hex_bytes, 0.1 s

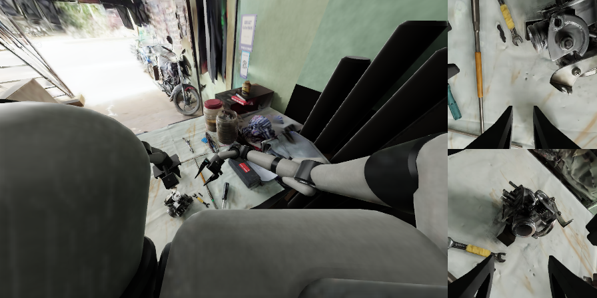R -100 502 293, -65 47 -59, -75 -52 41, 48. L -200 477 293, 22 97 1, -84 20 -51, 18. Base. Camera 616, 0 72 70, 100 -1 0

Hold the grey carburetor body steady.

7D281A86982881D7D775B8468B87DA8657D07FCCDF800800800
